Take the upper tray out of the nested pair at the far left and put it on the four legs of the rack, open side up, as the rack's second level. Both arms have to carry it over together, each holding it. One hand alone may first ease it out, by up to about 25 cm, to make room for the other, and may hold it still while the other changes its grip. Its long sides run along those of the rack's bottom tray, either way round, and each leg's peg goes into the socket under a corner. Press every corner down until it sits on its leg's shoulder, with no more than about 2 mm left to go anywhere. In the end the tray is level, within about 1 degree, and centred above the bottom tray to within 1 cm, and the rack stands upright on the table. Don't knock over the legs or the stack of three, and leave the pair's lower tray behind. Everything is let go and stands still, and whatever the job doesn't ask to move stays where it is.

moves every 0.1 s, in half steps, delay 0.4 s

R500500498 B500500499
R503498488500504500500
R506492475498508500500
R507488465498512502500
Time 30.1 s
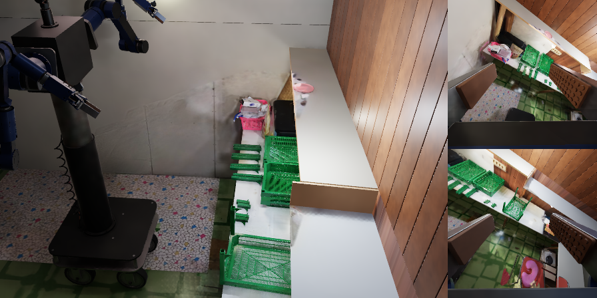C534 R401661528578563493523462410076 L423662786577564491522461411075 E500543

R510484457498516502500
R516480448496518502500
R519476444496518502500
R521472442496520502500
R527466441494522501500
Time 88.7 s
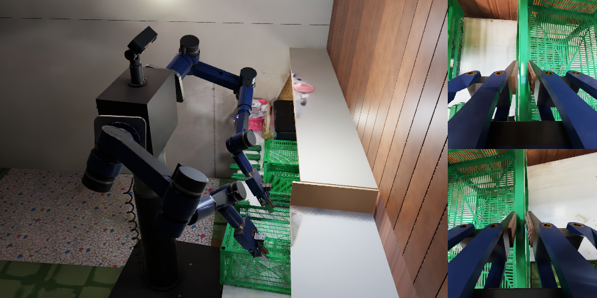C534 R540787489553585501482513402014 L551786551550584481482488402014 E500543

R498504500
R498504500
R496504501
R496504501
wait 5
R498500500 L498500500
R498496500 L498494500
R498498498498502500528 L498496500500500500528
R500500500500502500528 L500500500500500500528
R500500502500498500524 L500502500500502500524
R500500498498498500507 L500502500500502500506
hold
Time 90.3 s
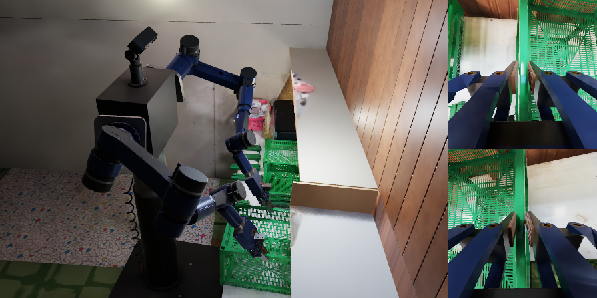C534 R539787490552585501481513403017 L551786551549585481483488402017 E500543

hold
hold
R494490499 L495490503
R488480501 L489480504
R486476501 L489476504
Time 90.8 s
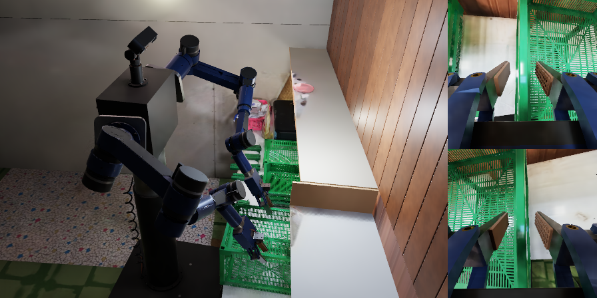C534 R539787490552586501481512403041 L550787551549585481483488402040 E500543

R485476499 L487476505
R487478499 L487476505
R489480498 L491480504
R489480498 L491482504
R487478499 L489478504
R485478499 L487476505
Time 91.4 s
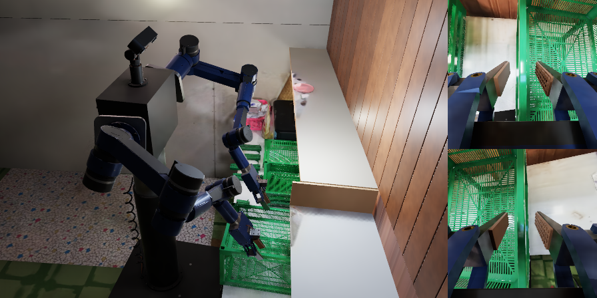C534 R535782490552586501482512402041 L546781553549585480482488402040 E500543

R485478499 L487478505
R485476499 L487478505
R489480498 L491480504
R489480498 L491480504
R485478499 L487478505
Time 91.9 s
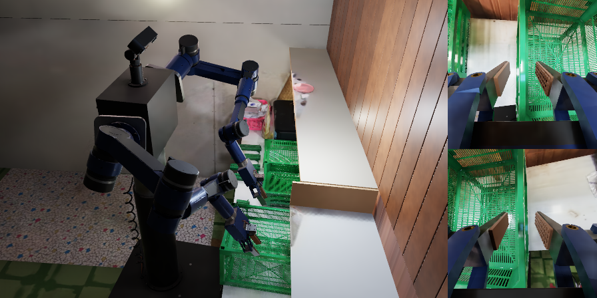C534 R531776490551586501482512402041 L543775554549585480482488402040 E500543

R486478501 L487478505
R485478499 L487478505
R485476499 L487478507
R489480498 L489480504
R496492499 L496490501
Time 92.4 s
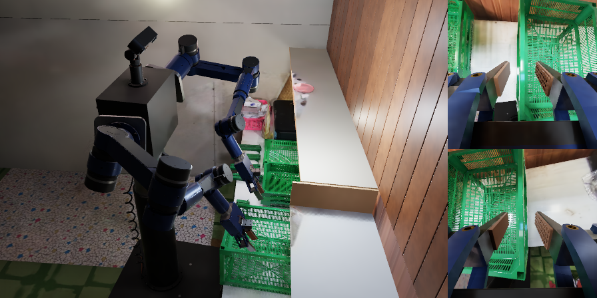C534 R527770490551586501482512402041 L539769555549585480482487402040 E500543

hold
hold
hold
hold
hold
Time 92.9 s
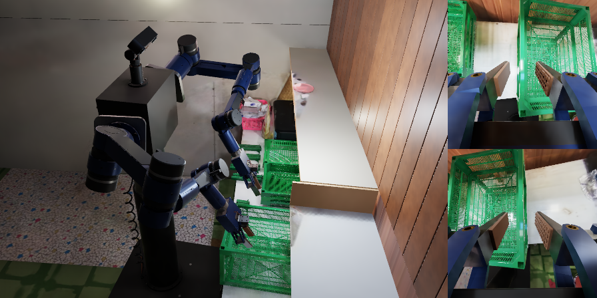C534 R525766489552586501482512402041 L537766556549585480482487402040 E500543

hold
hold
hold
hold
hold
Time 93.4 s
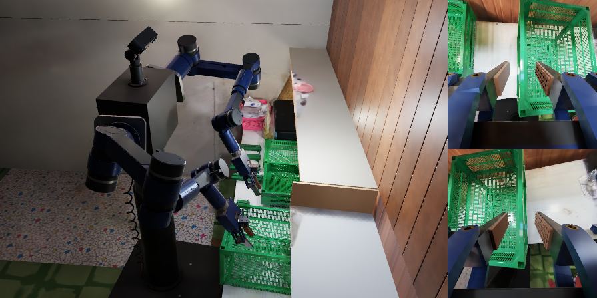C534 R525766489552586501482512402041 L537766556549585480482487402040 E500543

hold
hold
hold
hold
hold
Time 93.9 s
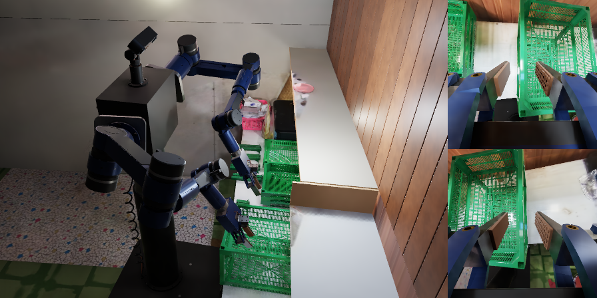C534 R525766489552586501482512402041 L537766556549585480482487402040 E500543

done
